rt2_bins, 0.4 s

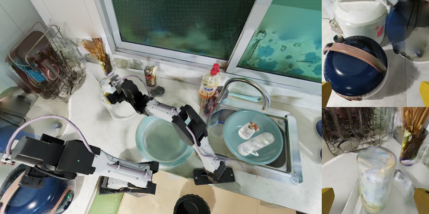R 446 243 190, 65 69 -30, 73 -69 0, 83. L 41 420 395, 17 79 -60, 98 -21 0, 94. Camera -120 31 972, 49 -3 -87, -8 -100 -1

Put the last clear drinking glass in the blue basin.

0 143 143 126 125 131 129 27 128 128 128 128 128 128 0
